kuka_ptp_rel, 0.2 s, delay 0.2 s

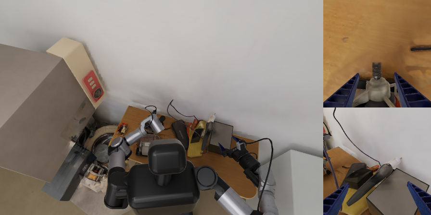R joints 75 -51 -50 -124 10 -41 -10, 243 -427 293, 90 34 -27, 35 -94 -2, 103. L joints -67 21 -49 -83 35 99 41, 472 53 99, 39 12 -91, -17 -96 -20, 63. Camera -150 0 1364, 54 -3 -84, -9 -100 -2

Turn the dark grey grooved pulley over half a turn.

L: PTP_REL {A1 -0.27, A2 -0.72, A3 -0.94, A4 2.04, A5 -0.81, A6 -0.88, A7 0.20}
L: GRIP(34.4)
